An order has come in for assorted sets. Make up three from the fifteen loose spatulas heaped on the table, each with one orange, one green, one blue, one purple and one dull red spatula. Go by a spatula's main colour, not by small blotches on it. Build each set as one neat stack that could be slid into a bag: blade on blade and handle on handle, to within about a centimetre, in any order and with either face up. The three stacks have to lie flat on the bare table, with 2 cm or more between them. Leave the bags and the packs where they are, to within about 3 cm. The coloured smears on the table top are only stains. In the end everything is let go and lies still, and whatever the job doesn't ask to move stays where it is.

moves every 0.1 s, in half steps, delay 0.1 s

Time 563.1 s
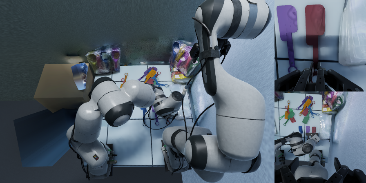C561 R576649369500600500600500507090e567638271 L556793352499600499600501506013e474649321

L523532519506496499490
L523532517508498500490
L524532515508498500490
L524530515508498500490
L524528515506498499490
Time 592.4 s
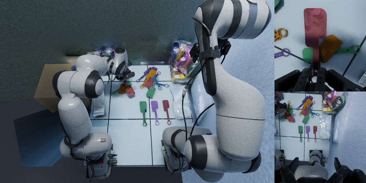C561 R576649369500600500600500507090e567638271 L473784431500600500411500454015e438649340

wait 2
L508500491500488502490
L516498483500478502490
L537496456500444502490
L560494432502416502490
L584494402502392502490
L569492418504412503490
L572492410506406503490
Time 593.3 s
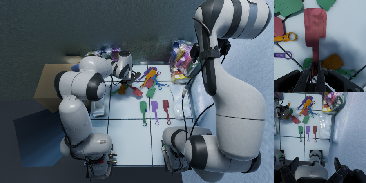C561 R576649369500600500600500507090e567638271 L483785420501600497436498423015e442647336

L549492436507426503490
L559496426508412502490
L550498442506428501490
L565500427506414499490
L554498443506428499490
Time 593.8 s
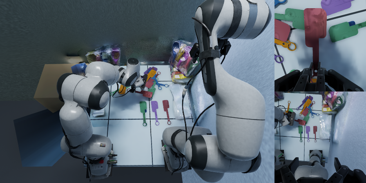C561 R576649369500600500600500507090e567638271 L495784404500600497481497402015e448642328

L569498428508414502490
L556496442506428501490
L571496428506414499490
L558496442506426499490
L569496428508414500490
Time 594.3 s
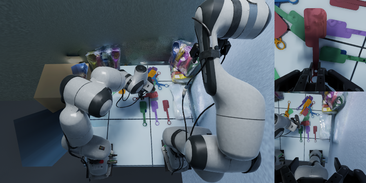C561 R576649369500600500600500507090e567638271 L506784390499600497530497405015e452640322

L558496442508428500490
L571496428508414500490
L560496442507428497490
L573498429507416497490
L562498441507428497490
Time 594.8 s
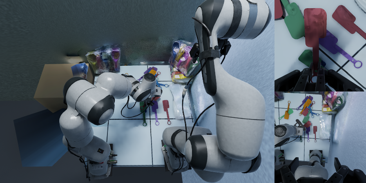C561 R576649369500600500600500507090e567638271 L518784376499600498571499430015e455639316

L575500429507414497490
L565500439507426497490
L572510433507416497490
L575522429505404497490
L566540442505416497490
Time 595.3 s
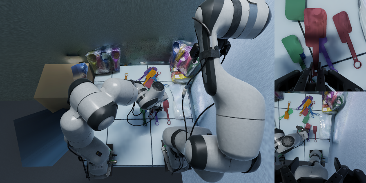C561 R576649369500600500600500507090e567638271 L529785361498600499596501473015e459639313

L555556456505434497490
L538562483503460496490
L524564503504478499490
L515554515504488499490
L517542518504494499490
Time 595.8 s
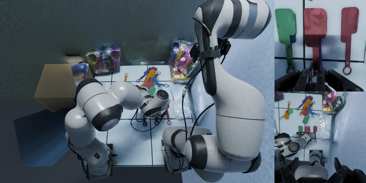C561 R576649369500600500600500507090e567638271 L535792352499600498600501506015e464641314

L519530516506496499490
L524522515507498497490
L524516515507498497490
L524514515507498497490
L522514514506498499490
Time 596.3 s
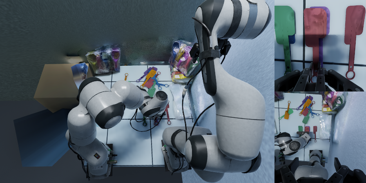C561 R576649369500600500600500507090e567638271 L534795353499600498600501507015e466642316

L522514514506498499490
L522514512506498499490
L522512510
L517510507
L511506506
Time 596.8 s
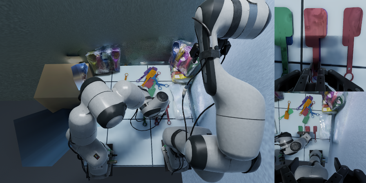C561 R576649369500600500600500507090e567638271 L536796354499600500600501507015e467643317

L503502505
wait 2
L496498497
L496498497
L496498497
L496498497
L496498497
L496498497
L496498497
L496498497
L496498497500500500514
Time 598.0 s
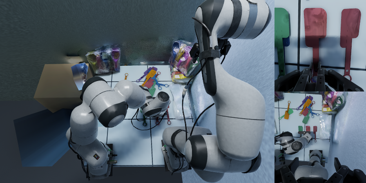C561 R576649369500600500600500507090e567638271 L537797355500600501600500508015e468644318

L496498497500500500514
L496498497500500500514
L496498497500500500507
L498488500
L500480500
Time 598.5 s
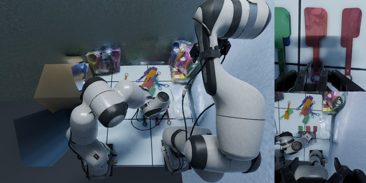C561 R576649369500600500600500507090e567638271 L537797354499600501600501508029e468644318

L492462509500502500507
L482448517500502500507
L457436541498506500506
L433430562498508500500
L400438595496512499500
L378448615496512499500
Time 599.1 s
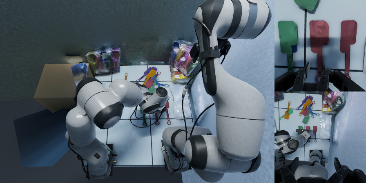C561 R576649369500600500600500507090e567638271 L533789362500600502600500505036e463641316

L365464629496514499500
L362476632496514499500
L367486631494514499500
L373492630494514499500
L380492636494516499500
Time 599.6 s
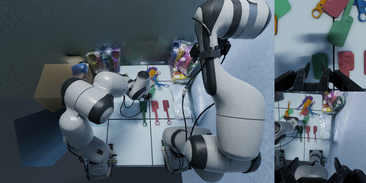C561 R576649369500600500600500507090e567638271 L509784385499600503600501498036e454639317

L387496643494516499500
L390502648492516498500
L391510652493516497500
L406514637493514497500
L421516621493514497500
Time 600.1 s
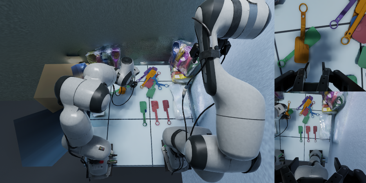C561 R576649369500600500600500507090e567638271 L480782413498600503599502488036e448641325

L450514588493510497500
L473512564493510497500
L494508540493506495500
L506506524495504495500
L508504514495504495500
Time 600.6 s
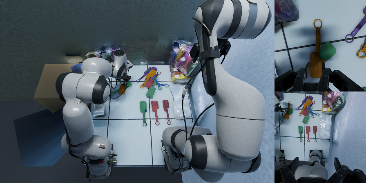C561 R576649369500600500600500507090e567638271 L470783426498600502599503484036e446645333

L508504510495504495500
L508504510495502495500
L508504510495502495500
L506504509494502497500
L502504509
